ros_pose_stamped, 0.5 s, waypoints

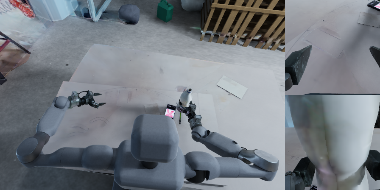R 525 -241 174, 95 26 -17, 26 -96 1, 68. L 469 368 178, 50 -72 -47, -82 -57 0, 87. Camera -164 33 1245, 55 3 -84, 9 -100 2
right_pose: {position: {x: 0.5248, y: -0.2413, z: 0.1745}, orientation: {x: -0.757, y: -0.103, z: -0.639, w: 0.084}}
right_gripper: {position: 0.0676}
left_pose: {position: {x: 0.4689, y: 0.3680, z: 0.1778}, orientation: {x: 0.760, y: -0.397, z: 0.456, w: 0.238}}
left_gripper: {position: 0.0874}

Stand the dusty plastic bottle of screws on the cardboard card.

right_pose: {position: {x: 0.5071, y: -0.0464, z: 0.1613}, orientation: {x: -0.722, y: -0.258, z: -0.604, w: 0.218}}
right_gripper: {position: 0.0446}
left_pose: {position: {x: 0.4689, y: 0.3680, z: 0.1777}, orientation: {x: 0.760, y: -0.397, z: 0.456, w: 0.238}}
left_gripper: {position: 0.0882}
